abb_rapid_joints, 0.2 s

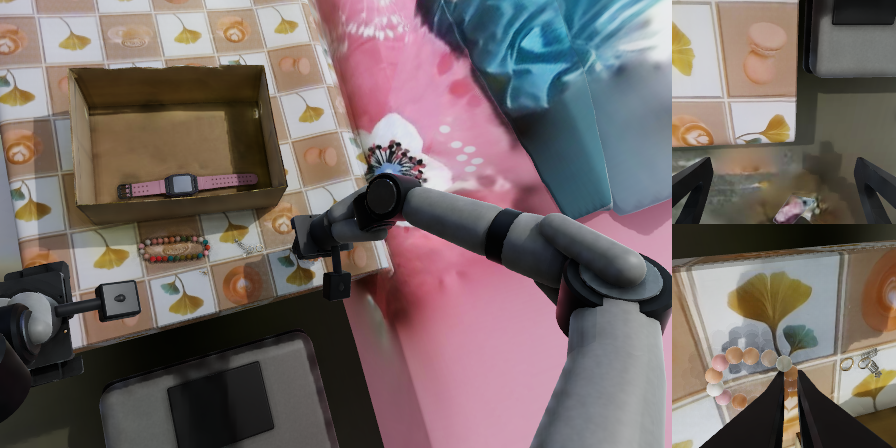R joints -67 51 -96 -88 -55 -37 -14, 340 -182 37, -1 30 -96, 5 95 30, 8. L joints -54 73 -76 -142 -5 58 -59, 288 176 131, -5 -1 -100, -100 -1 5, 90. Camera 213 5 798, 19 -32 -93, -26 -93 27
T_ROB_R: MoveAbsJ [-67.1,51.3,-95.7,-87.7,-55.4,-36.9,-14.5], vmax, fine, tool0;
T_ROB_R: g_MoveTo 8.4;
T_ROB_L: MoveAbsJ [-54.2,72.7,-75.5,-141.7,-5.5,58.3,-58.6], vmax, fine, tool0;
T_ROB_L: g_MoveTo 89.5;

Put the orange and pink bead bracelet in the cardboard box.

T_ROB_R: MoveAbsJ [-66.8,52.7,-94.9,-84.1,-59.7,-38.9,-9.6], vmax, fine, tool0;
T_ROB_R: g_MoveTo 2.9;
T_ROB_L: g_MoveTo 89.3;
